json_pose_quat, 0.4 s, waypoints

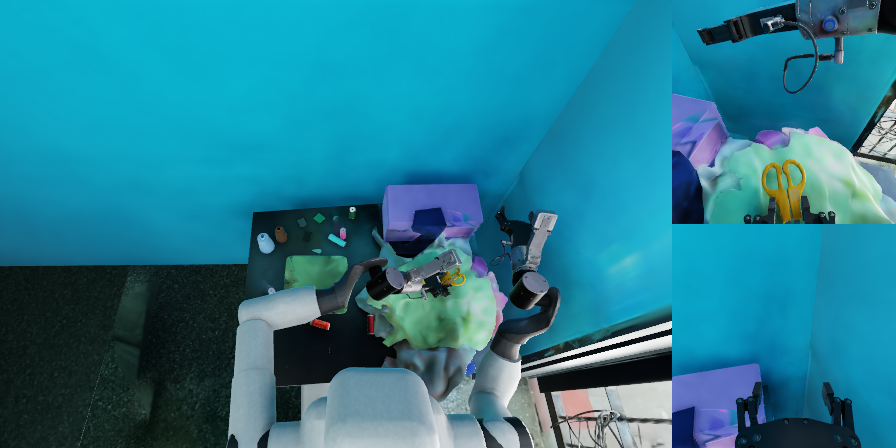R 531 -454 292, 93 -25 -26, -26 -96 0, 71. L 387 -254 171, 19 -77 -61, -97 -25 1, 31. Camera 75 50 1198, 45 0 -90, -4 -100 -2
{"right": {"position": [0.531, -0.454, 0.292], "rotation": [0.081, 0.786, -0.105, 0.604], "gripper": 0.071}, "left": {"position": [0.387, -0.254, 0.171], "rotation": [0.275, 0.711, -0.548, 0.346], "gripper": 0.031}}

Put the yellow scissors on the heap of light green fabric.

{"right": {"rotation": [0.081, 0.785, -0.104, 0.605]}, "left": {"position": [0.392, -0.254, 0.170], "rotation": [0.267, 0.713, -0.546, 0.349], "gripper": 0.008}}
